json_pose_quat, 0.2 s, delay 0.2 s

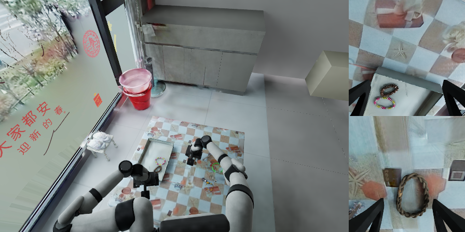R 520 -111 17, 0 -1 -100, 42 91 -1, 61. L 309 196 148, 2 4 -100, -2 100 4, 90. Camera -87 42 1148, 67 -3 -74, -9 -100 -3
{"right": {"position": [0.520, -0.111, 0.017], "rotation": [0.001, -0.213, -0.977, 0.004], "gripper": 0.061}, "left": {"position": [0.309, 0.196, 0.148], "rotation": [0.009, -0.009, 1.000, 0.019], "gripper": 0.090}}

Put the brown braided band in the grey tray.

{"right": {"position": [0.520, -0.106, 0.010], "rotation": [0.002, -0.213, -0.977, 0.000], "gripper": 0.060}, "left": {"gripper": 0.089}}
